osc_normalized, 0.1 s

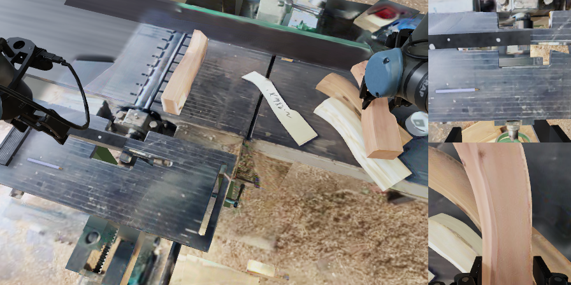R 596 -340 90, 0 0 -100, -22 -97 1, 54. L 447 423 203, 1 0 -100, -30 -95 -1, 87. Camera 151 75 738, 46 1 -89, 1 -100 0

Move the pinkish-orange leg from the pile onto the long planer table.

[0.031, 0.093, 0.058, -0.001, 0.003, -0.025, 0.69, 0.000, 0.000, 0.000, 0.000, 0.000, 0.000, -1.00]
